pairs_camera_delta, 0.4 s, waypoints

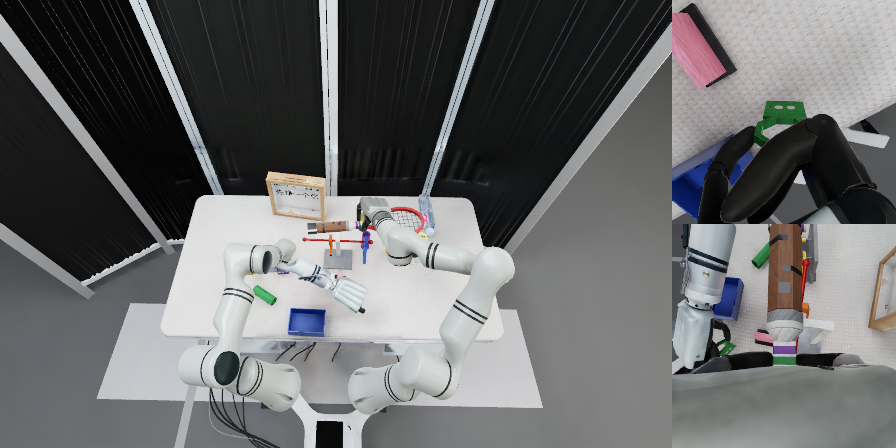R 73 2 1138, -56 53 63, -9 -80 60, 19, tips -15 98 107, -32 117 133, -29 87 77, -41 86 60, -60 81 54. L 55 266 1226, -2 59 81, 82 47 -32, 49, tips 19 89 119, 43 128 141, 36 84 80, 49 85 63, 64 81 53. Camera 1255, -1 -56 -83

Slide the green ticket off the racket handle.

R: position x=+0 y=+1 z=+1 rotation rx=+0.0 ry=+0.0 rz=+0.0 grip=-19 thumb thumb_x=+0 thumb_y=+0 thumb_z=+0 index index_x=+0 index_y=+0 index_z=+0 | L: position x=+6 y=+11 z=+9 rotation rx=-0.2 ry=+0.2 rz=+0.3 grip=-49 thumb thumb_x=+0 thumb_y=+0 thumb_z=+1 index index_x=+0 index_y=+0 index_z=+0
